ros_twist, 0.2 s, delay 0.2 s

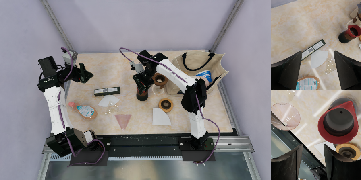R 285 5 165, -9 45 -89, 64 -66 -39, 46. L 317 306 313, 75 -51 -41, -48 -86 19, 70. Camera -172 16 942, 51 4 -86, 0 -100 -4

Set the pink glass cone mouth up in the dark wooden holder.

right_twist: {linear: {x: -0.077, y: 0.060, z: -0.032}, angular: {x: 0.29, y: 0.12, z: 0.66}}
right_gripper: {position: 0.036}
left_twist: {linear: {x: 0.000, y: 0.001, z: 0.002}, angular: {x: 0.01, y: -0.01, z: 0.00}}
left_gripper: {position: 0.070}
